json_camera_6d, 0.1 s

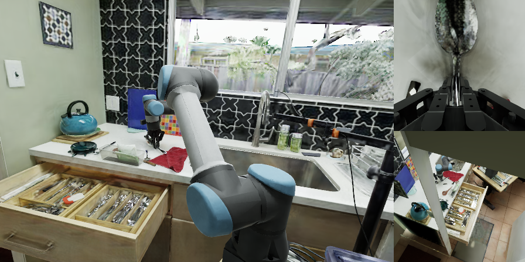R -246 87 1210, 7 95 31, 78 -25 57, 10. Camera 703, 7 -96 -27
{"arm": {"position": [-0.246, 0.087, 1.210], "rotation": [-0.620, -0.202, 0.758, 0.781, -0.247, 0.573], "gripper": 0.010}}

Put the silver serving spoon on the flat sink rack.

{"arm": {"position": [-0.246, 0.087, 1.210], "rotation": [-0.619, -0.202, 0.759, 0.782, -0.247, 0.572], "gripper": 0.000}}
